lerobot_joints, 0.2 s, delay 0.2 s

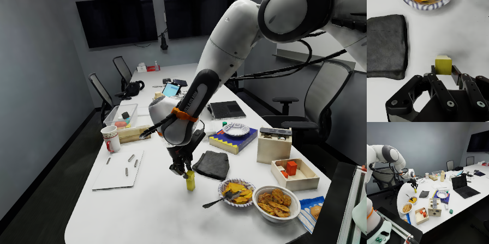R joints 11 43 3 -102 -14 134 11, 586 122 84, -16 -16 -97, -20 97 -13, 37. Camera 109 562 630, 66 -62 -43, -72 -69 -10
{"j1.pos": 10.5, "j2.pos": 43.4, "j3.pos": 3.5, "j4.pos": -102.2, "j5.pos": -13.7, "j6.pos": 134.4, "j7.pos": 10.6, "grip.pos": 42}

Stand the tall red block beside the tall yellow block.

{"j1.pos": 10.5, "j2.pos": 43.5, "j3.pos": 3.5, "j4.pos": -102.2, "j5.pos": -13.8, "j6.pos": 135.0, "j7.pos": 10.6, "grip.pos": 50}
